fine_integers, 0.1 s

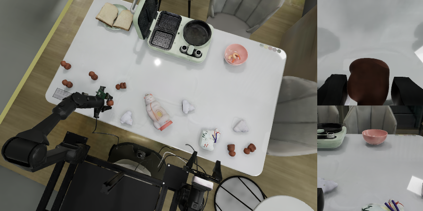R 183 -290 183, 99 -1 -11, 0 -100 4, 84. L 281 235 73, 31 -34 -89, 95 9 30, 34. Camera 177 -74 944, 20 7 -98, 34 -94 0
18319,-29004,18308,23126,431,20742,8360,28131,23502,7337,18429,19171,-396,3390

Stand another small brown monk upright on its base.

18322,-29008,18307,23123,434,20738,8360,25746,20751,6947,15520,21198,-4940,0
